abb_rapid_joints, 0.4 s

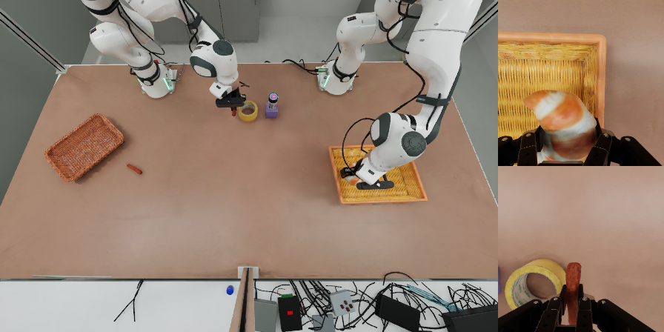R joints 27 11 37 -136 -10 145 69, 208 -62 96, -2 2 -100, 4 -100 -2, 18. L joints 4 20 -10 -119 3 138 -10, 576 470 98, -3 -3 -100, 4 -100 3, 60. Camera 822 25 938, -33 -1 -94, 0 100 -1
T_ROB_R: MoveAbsJ [27.2,11.1,37.2,-135.9,-10.0,145.1,69.5], vmax, fine, tool0;
T_ROB_R: g_MoveTo 18.2;
T_ROB_L: MoveAbsJ [3.8,20.2,-10.5,-119.4,3.0,138.5,-10.0], vmax, fine, tool0;
T_ROB_L: g_MoveTo 60.5;

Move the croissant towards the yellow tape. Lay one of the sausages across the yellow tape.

T_ROB_R: MoveAbsJ [36.0,20.9,34.7,-122.7,-18.1,139.1,80.5], vmax, fine, tool0;
T_ROB_R: g_MoveTo 8.7;
T_ROB_L: MoveAbsJ [-3.2,20.5,-11.1,-118.8,6.5,139.0,-20.7], vmax, fine, tool0;
T_ROB_L: g_MoveTo 59.9;
